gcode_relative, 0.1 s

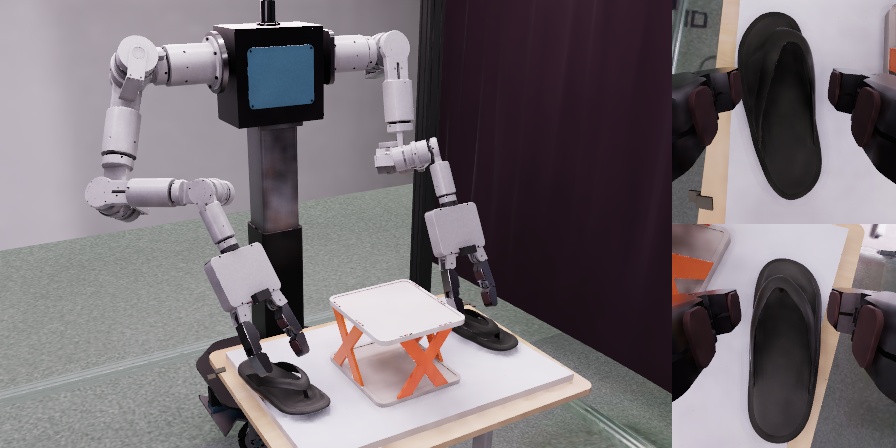R 675 -292 92, 59 18 -79, 27 -96 -2, 101. L 671 280 83, 46 1 -89, 2 -100 0, 102. Base. Head 0 48. Camera 1972 -892 949, -82 46 -34, 49 87 0

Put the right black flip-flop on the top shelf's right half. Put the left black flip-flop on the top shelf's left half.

T1 G91 G1 X-3.3 Y5.7 Z-9.7 A0.4 B0.1 C0.2 S101.0
T2 G91 G1 X0.7 Y-0.2 Z-8.1 A0.1 B-0.1 C-0.1 S102.0
